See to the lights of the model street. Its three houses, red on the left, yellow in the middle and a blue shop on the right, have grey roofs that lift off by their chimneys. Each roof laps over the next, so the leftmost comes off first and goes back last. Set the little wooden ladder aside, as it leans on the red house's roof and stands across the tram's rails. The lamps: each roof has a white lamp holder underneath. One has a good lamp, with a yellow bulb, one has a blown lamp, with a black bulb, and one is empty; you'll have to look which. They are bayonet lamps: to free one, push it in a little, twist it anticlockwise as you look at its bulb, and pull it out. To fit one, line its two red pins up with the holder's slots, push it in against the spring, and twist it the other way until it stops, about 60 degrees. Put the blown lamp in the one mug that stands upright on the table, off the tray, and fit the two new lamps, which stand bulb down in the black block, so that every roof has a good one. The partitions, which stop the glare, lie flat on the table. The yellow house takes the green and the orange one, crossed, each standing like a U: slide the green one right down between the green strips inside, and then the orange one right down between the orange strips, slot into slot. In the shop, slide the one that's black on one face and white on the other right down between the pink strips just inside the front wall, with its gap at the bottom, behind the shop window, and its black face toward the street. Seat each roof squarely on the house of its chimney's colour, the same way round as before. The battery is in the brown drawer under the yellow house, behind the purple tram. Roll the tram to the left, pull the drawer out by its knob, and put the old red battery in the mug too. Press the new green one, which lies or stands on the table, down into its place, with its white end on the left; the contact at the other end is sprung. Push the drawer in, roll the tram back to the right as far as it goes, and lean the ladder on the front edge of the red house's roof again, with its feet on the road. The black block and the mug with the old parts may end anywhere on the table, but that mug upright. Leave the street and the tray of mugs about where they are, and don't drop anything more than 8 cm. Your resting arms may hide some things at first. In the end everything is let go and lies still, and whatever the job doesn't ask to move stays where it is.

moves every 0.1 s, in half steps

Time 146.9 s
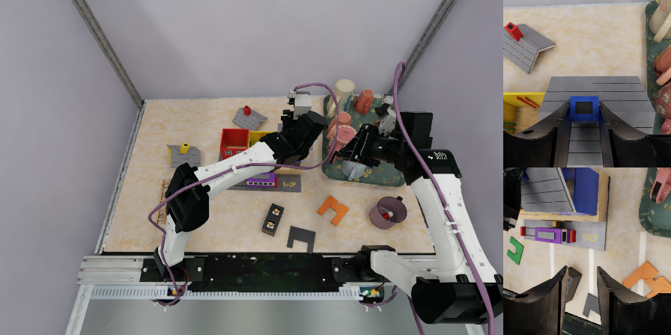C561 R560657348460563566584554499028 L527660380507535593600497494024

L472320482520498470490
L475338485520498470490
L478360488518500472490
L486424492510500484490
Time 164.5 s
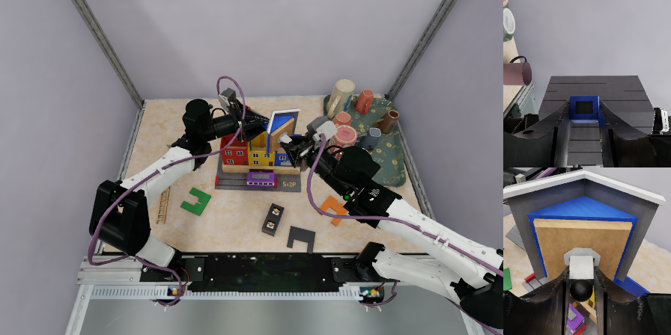C561 R516637347436497576576496564022 L508637361595499532500400499024

R501514498 L501512496495504503490
R500512500 L501512496495504503490
R500512500 L501512496495504503490
R500512500 L501512496495504503490
R500512500 L501510496496504501490
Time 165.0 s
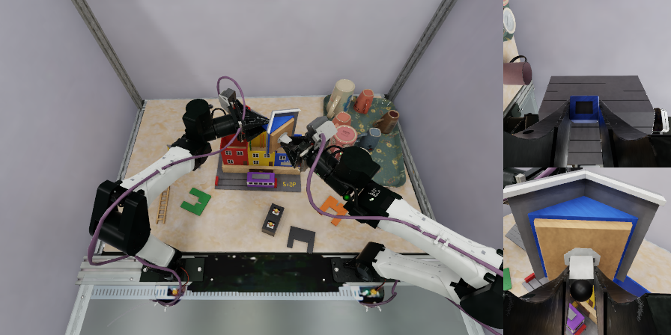C561 R516637347436497577577496564022 L508637361595500532500400500024

R500512500 L501510496
R500510500 L501508496
R500508500 L501506496
R500508500 L501504496
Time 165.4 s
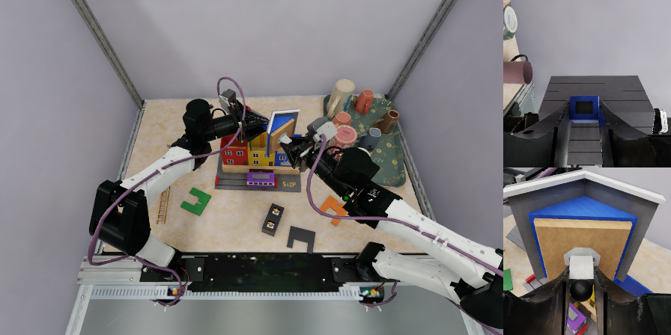C561 R516637347436497577577497564022 L508638361595501532501400501024

R501508498 L501504496
R501508498 L501504496
R501508498 L501504496
R501506498 L501504496
R500506500 L501504496
R500506500 L501504496
R500506500 L501504496
R500506500 L501504496
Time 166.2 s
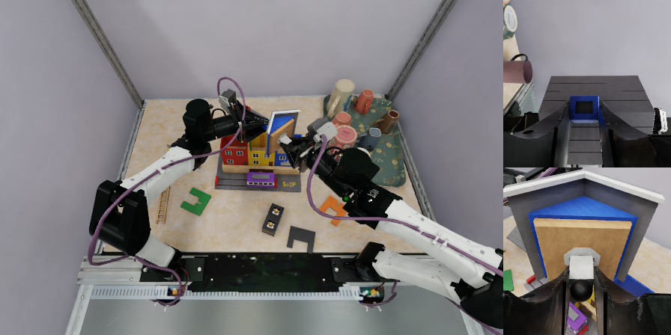C561 R516637346436496577577498564022 L508638361595501531501400501024

R500508500 L501504498
R500508500 L502504499
R502508501 L502506499
R500508500 L502506499
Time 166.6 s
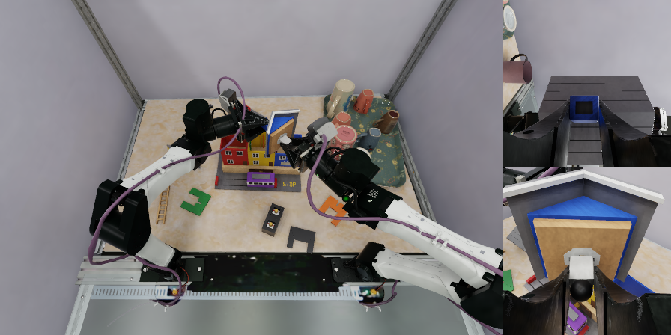C561 R516637346436496577577498564022 L508637361595500531500400500024

R500506500 L501504498
R500508500 L501504498
R500506500 L495502503498498501490
R500502500 L489502510498496501490
L481502516498494499490
L476502523498492499490
L467502533498486501490
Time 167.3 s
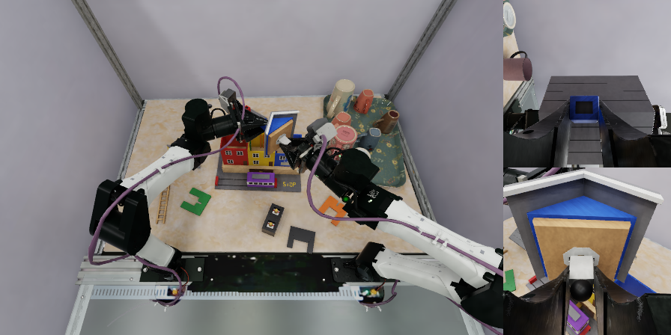C561 R515637346435496576576498565022 L507637360596500529500400500024

R505502503 L457502545498480501490
R507504506 L446502556498474501490
R505502503 L435502566498470501490
R507502504 L434502570498468501490
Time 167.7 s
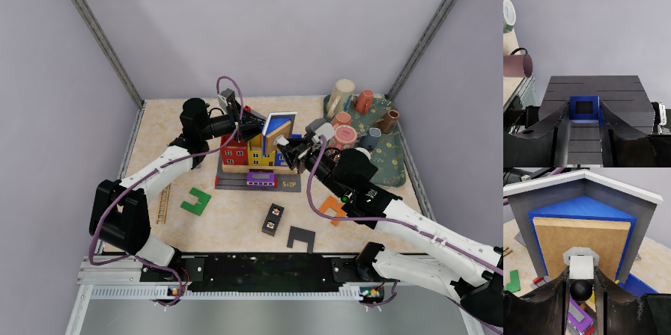C561 R514637345434496575575499566022 L506637360596500527500400499024

R511502505 L433502574498466501490
R517502505501506496490 L437502575496464501490
R519502507501506496490 L441502576496462499490
R521502507501508496490 L443502576496462499490
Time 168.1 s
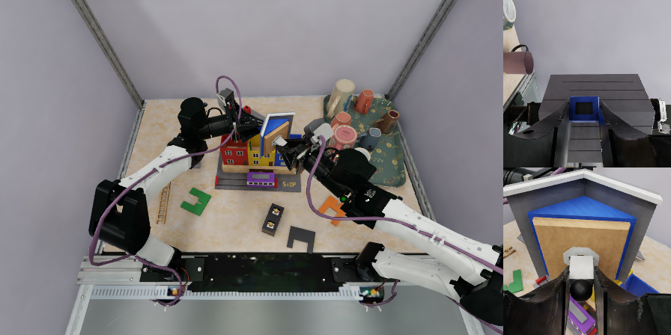C561 R513638345433496574574500567022 L505637359597500525500400499024

R521502507501508496490 L445502577496460499490
R521502507501508496490 L445502577496460501490
R523502508501508496490 L445502579496460501490
R523502508501508496490 L445502579496460501490
R523502508501510496490 L445502579494460500490
R523502508501510496490 L447502579494460500490
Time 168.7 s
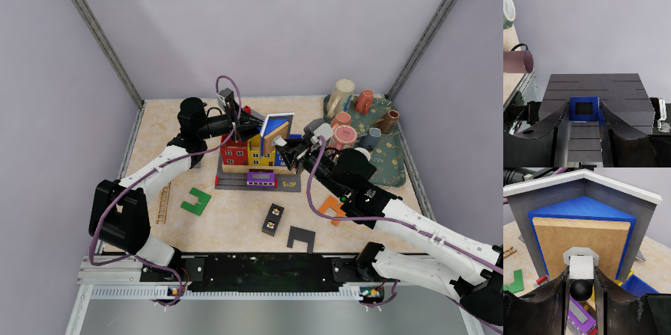C561 R513637345432495573573500568022 L505637359597500524500400498024

R523502508501510496490 L447502579496460501490
R523502508501510496490 L447502579496460501490
R523502508501510496490 L447502579496460501490
R523502508501510496490 L447502579496460501490
R500500500500500500490 L500500500500500500490
hold
L497500503
L494500507
L495500505
L498500501500500500490
L500500500
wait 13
L495500505
L489500510500496500490
L481500516500494500490
L476500523500492500490
L463500532500488500490
L455500538500484500490
L442502549500480500490
L432502563498474499490
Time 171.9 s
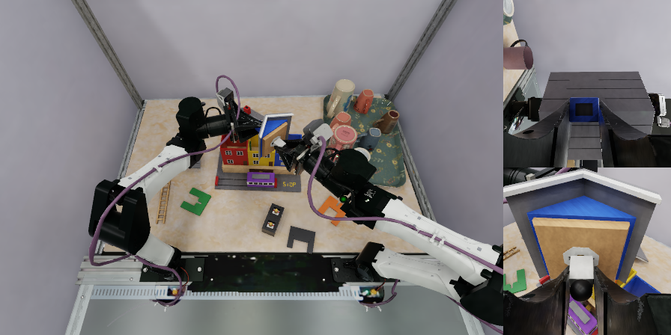C561 R512637344431495572572500569022 L503637358598499521500400498024

R505500505 L431502569498470499490
R509502506 L431502577498464501490
R512502509501508498490 L436504579498462501490
R514502510501508498490 L444504574498462501490
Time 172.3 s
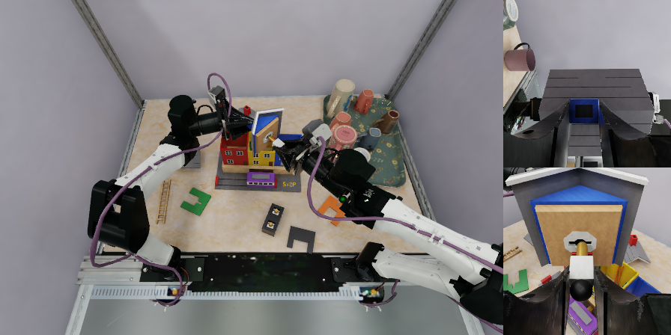C561 R512637344431495572573500569022 L497637362597499524500400497024

R513500507501506498490 L468504554498470501490
L480504546498474501490
R499502496 L482504547498474501490
R497502495 L482502547498472501490
